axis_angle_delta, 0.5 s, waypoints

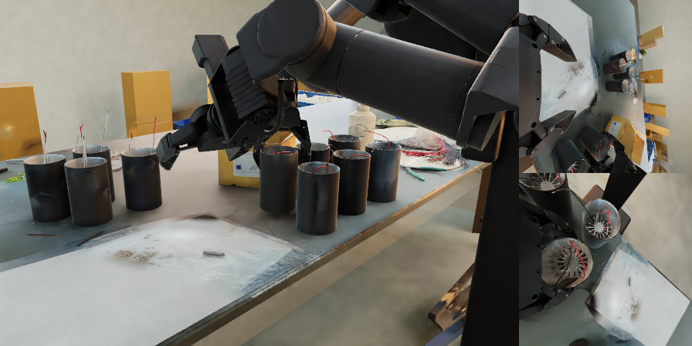R 322 59 102, -23 34 -91, 81 59 1, 88. L 255 345 204, 76 -19 -62, -25 -97 -1, 108. Camera -320 763 415, 67 -67 -31, -71 -71 0

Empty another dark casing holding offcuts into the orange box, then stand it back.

right position: -0.7 -0.1 -1.8; rotation: -0.07 0.97 0.24 1.0; gripper: 4.8
